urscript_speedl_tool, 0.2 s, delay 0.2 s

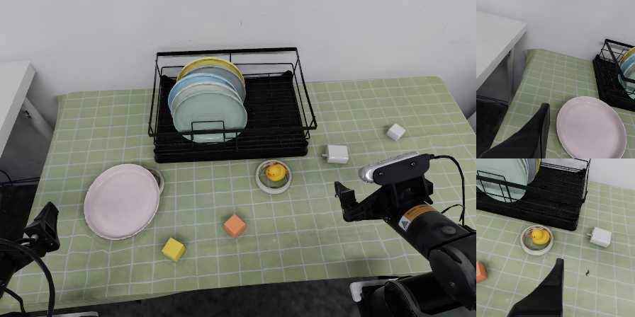R 228 481 253, -18 59 78, 95 -9 29, 85. L -340 465 170, -10 36 93, 96 -21 18, 100. Camera 702, 1 85 53, 100 -1 0

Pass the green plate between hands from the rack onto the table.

speedl(in_tool([0.161, -0.100, 0.192, 0.15, 0.30, -0.75]), a=5) # right
rq_move(116) # right
speedl(in_tool([0.000, 0.000, 0.000, 0.00, 0.00, 0.00]), a=5) # left
rq_move(0) # left
